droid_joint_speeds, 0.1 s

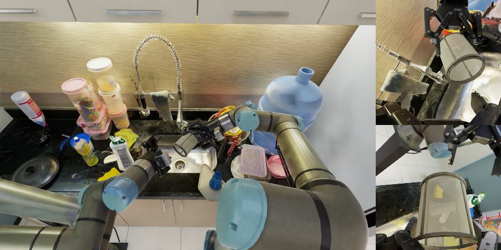R joints 78 -90 108 -76 -38 -13, 432 -40 280, -15 85 -50, 34 52 78, 77. L joints 1 -134 144 -129 -34 -181, 360 58 325, 83 -26 -49, -56 -44 -70, 87. Camera -66 -38 928, 68 0 -74, 1 -100 1

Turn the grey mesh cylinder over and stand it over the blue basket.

[-0.40, -0.48, 0.32, 0.01, -0.19, -1.70, 0.57, 0.00, 0.00, 0.01, -0.01, 0.00, -0.01, 0.00]
